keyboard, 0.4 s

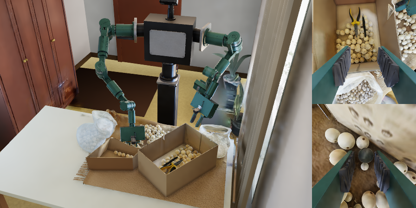R -142 1314 1385, 4 86 -51, -98 -6 -18, 28. L 225 1072 1375, -40 88 -25, -55 -1 84, 40. Camera 1335, 0 56 83, 100 0 0

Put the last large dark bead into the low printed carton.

R> s1 i2 e1 x1
